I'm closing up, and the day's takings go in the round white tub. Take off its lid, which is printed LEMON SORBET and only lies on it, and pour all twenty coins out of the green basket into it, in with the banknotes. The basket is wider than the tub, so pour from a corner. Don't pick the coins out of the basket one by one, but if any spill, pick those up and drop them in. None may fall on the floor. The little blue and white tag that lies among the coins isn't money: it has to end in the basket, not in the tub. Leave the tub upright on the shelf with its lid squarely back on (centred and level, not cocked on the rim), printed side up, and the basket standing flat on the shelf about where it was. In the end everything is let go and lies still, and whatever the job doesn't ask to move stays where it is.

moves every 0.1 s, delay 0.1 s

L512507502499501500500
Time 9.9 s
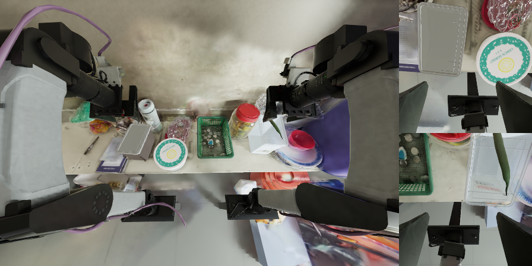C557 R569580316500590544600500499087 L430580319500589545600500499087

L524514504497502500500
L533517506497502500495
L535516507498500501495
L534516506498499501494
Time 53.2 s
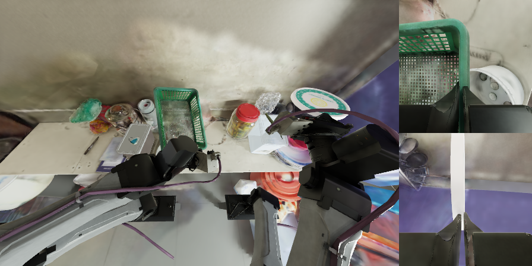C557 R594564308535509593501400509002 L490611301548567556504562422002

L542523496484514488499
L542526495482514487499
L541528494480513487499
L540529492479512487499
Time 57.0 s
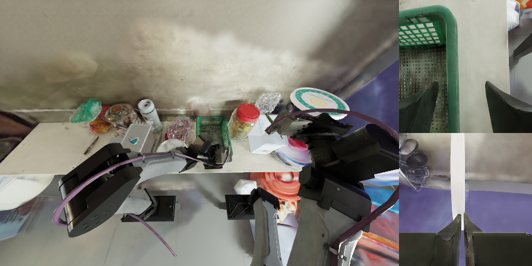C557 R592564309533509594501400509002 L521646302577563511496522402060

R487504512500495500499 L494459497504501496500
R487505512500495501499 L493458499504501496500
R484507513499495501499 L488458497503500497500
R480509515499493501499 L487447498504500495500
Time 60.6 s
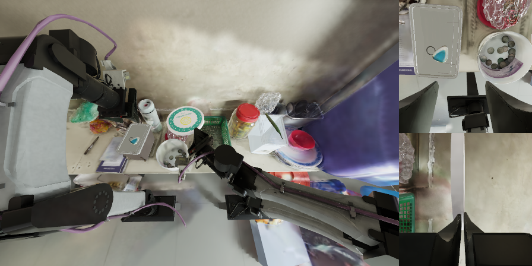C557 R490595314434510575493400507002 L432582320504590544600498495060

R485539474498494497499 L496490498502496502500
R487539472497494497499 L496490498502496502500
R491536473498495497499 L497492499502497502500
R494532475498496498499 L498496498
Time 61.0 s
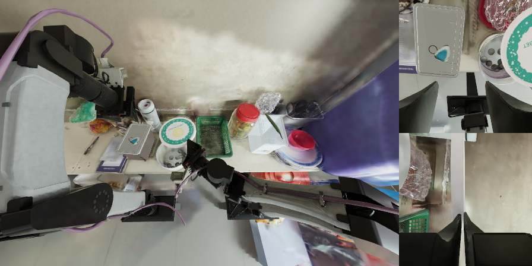C557 R482605305427511568492401507002 L431581320502589545600499497060

R498528479498497498499 L500498498
R502521487498499498499 L500498499
R504518489499499498499 L501498499
R504515488 L501498499
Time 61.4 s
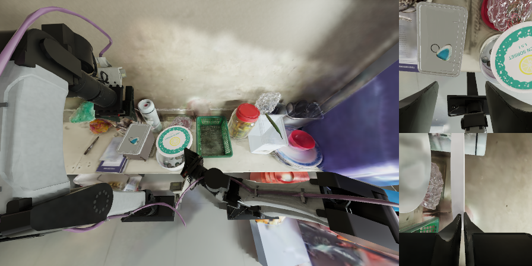C557 R480610300424512564491401507002 L430580319501589545600500499060

R503517487499498498499
R504516489
R504515490
R504514490499499498499
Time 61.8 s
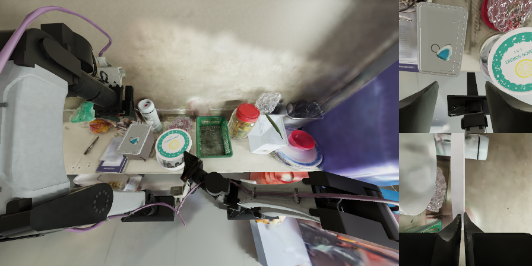C557 R479613296423511562491401507002 L430580319500589545600500499060

R505514491
R505514491499499498499
R505512493
R506511496
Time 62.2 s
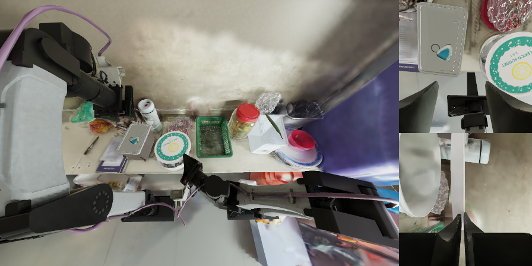C557 R478615294422512561490401507002 L430580319500589545600500499060

R506508497
R506508497
R505508497
R505508497
R504506498
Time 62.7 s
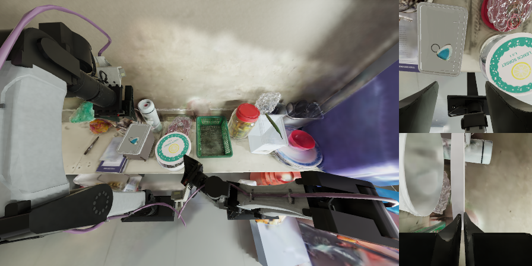C557 R479616294421513561490401508002 L430580319500589545600500499060

R503503499
R502501499
hold
hold
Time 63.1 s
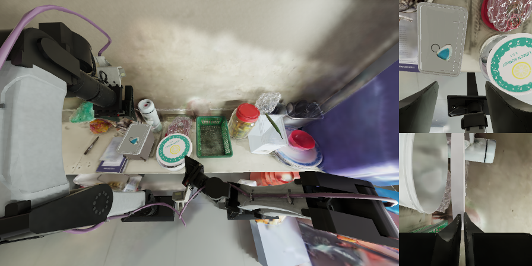C557 R480617293422514561489401508002 L430580319500589545600500499060

hold
hold
R495506499
R490512499501500501499
R489521499
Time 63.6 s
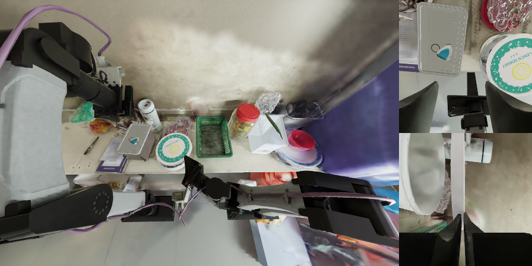C557 R479617293421511561492401507002 L430580319500589545600500499060

R492520499
R494514500
R495510501
R496510501
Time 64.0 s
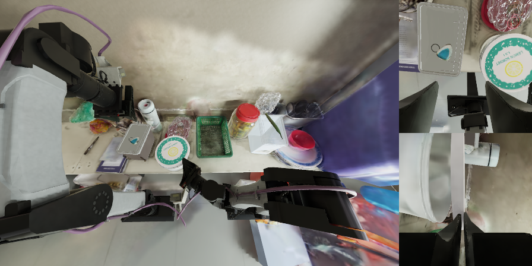C557 R477623293422512561490401507002 L430580319500589545600500499060

R496510501
R496508501
R497509501
R497508501
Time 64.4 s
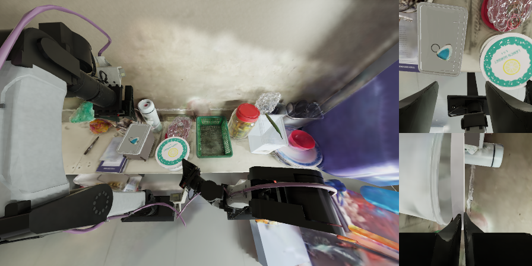C557 R476625293422512561490401507002 L430580319500589545600500499060

R498507500
R498505500
R498503500
R498502501
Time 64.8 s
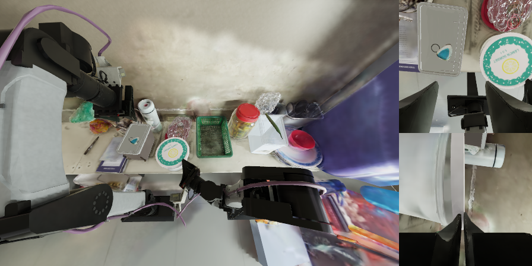C557 R476627293422512561490401507002 L430580319500589545600500499060

R498502501
R498502501
R498502501
hold
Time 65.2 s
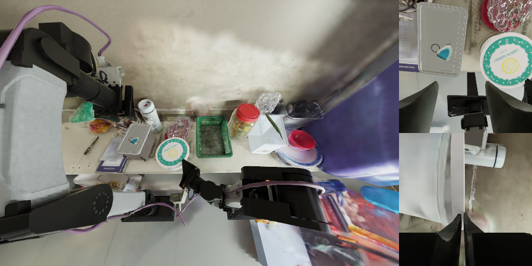C557 R476627293422513561490401507002 L430580319500589545600500499060

hold
hold
hold
hold
hold
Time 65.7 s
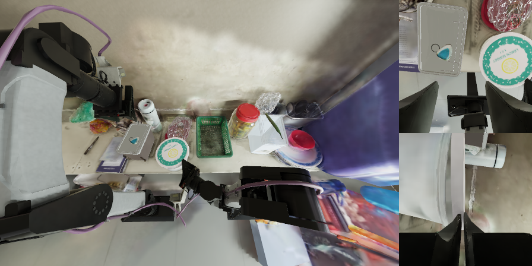C557 R475627293422513561490401507002 L430580319500589545600500499060

R499500500500499501526
R499500499500499501526
R499498499500499501517
R500498499
